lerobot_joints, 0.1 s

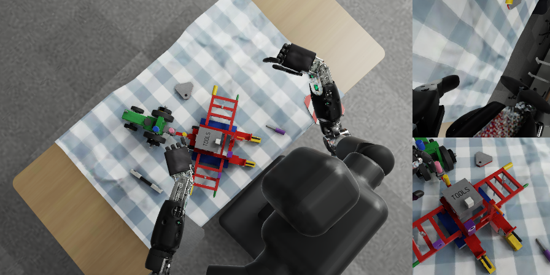R joints -32 -19 -34 -110 66 -37 35, 393 -285 141, 65 33 -69, 54 44 72, 51, tips 15 12 147, -2 86 141, -2 40 81, -17 39 79, -33 39 78. L joints -77 62 -66 -103 -12 33 -11, 386 116 125, 20 -39 -90, 76 -53 39, 53, tips 7 13 147, 22 89 138, 14 40 79, 28 40 75, 44 41 72. Camera 292 112 1104, 7 -7 -99, -70 -72 0
{"right_j1.pos": -31.8, "right_j2.pos": -18.6, "right_j3.pos": -33.5, "right_j4.pos": -109.8, "right_j5.pos": 66.2, "right_j6.pos": -37.4, "right_j7.pos": 35.3, "right_grip.pos": 52, "right_thumb_x.pos": 15.2, "right_thumb_y.pos": 12.0, "right_thumb_z.pos": 146.5, "right_index_x.pos": -1.8, "right_index_y.pos": 86.1, "right_index_z.pos": 140.8, "right_middle_x.pos": -2.1, "right_middle_y.pos": 39.9, "right_middle_z.pos": 81.3, "right_ring_x.pos": -16.7, "right_ring_y.pos": 38.9, "right_ring_z.pos": 79.2, "right_little_x.pos": -33.1, "right_little_y.pos": 39.4, "right_little_z.pos": 78.4, "left_j1.pos": -77.0, "left_j2.pos": 62.1, "left_j3.pos": -66.2, "left_j4.pos": -103.4, "left_j5.pos": -11.9, "left_j6.pos": 32.8, "left_j7.pos": -11.2, "left_grip.pos": 55, "left_thumb_x.pos": 7.2, "left_thumb_y.pos": 13.1, "left_thumb_z.pos": 147.3, "left_index_x.pos": 21.9, "left_index_y.pos": 88.8, "left_index_z.pos": 137.9, "left_middle_x.pos": 13.7, "left_middle_y.pos": 40.4, "left_middle_z.pos": 79.0, "left_ring_x.pos": 28.0, "left_ring_y.pos": 39.8, "left_ring_z.pos": 75.2, "left_little_x.pos": 44.2, "left_little_y.pos": 40.5, "left_little_z.pos": 72.0}

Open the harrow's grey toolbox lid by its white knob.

{"right_j1.pos": -31.8, "right_j2.pos": -18.6, "right_j3.pos": -33.5, "right_j4.pos": -109.8, "right_j5.pos": 66.2, "right_j6.pos": -37.4, "right_j7.pos": 35.3, "right_grip.pos": 49, "right_thumb_x.pos": 15.1, "right_thumb_y.pos": 11.3, "right_thumb_z.pos": 146.5, "right_index_x.pos": -1.8, "right_index_y.pos": 86.3, "right_index_z.pos": 140.8, "right_middle_x.pos": -2.1, "right_middle_y.pos": 39.9, "right_middle_z.pos": 81.3, "right_ring_x.pos": -16.7, "right_ring_y.pos": 38.9, "right_ring_z.pos": 79.2, "right_little_x.pos": -33.1, "right_little_y.pos": 39.4, "right_little_z.pos": 78.3, "left_j1.pos": -85.7, "left_j2.pos": 59.4, "left_j3.pos": -71.2, "left_j4.pos": -104.2, "left_j5.pos": -16.8, "left_j6.pos": 34.1, "left_j7.pos": -21.4, "left_grip.pos": 52, "left_thumb_x.pos": 7.2, "left_thumb_y.pos": 13.6, "left_thumb_z.pos": 147.3, "left_index_x.pos": 21.9, "left_index_y.pos": 88.8, "left_index_z.pos": 137.9, "left_middle_x.pos": 13.7, "left_middle_y.pos": 40.4, "left_middle_z.pos": 79.0, "left_ring_x.pos": 28.0, "left_ring_y.pos": 39.8, "left_ring_z.pos": 75.2, "left_little_x.pos": 44.2, "left_little_y.pos": 40.5, "left_little_z.pos": 72.0}
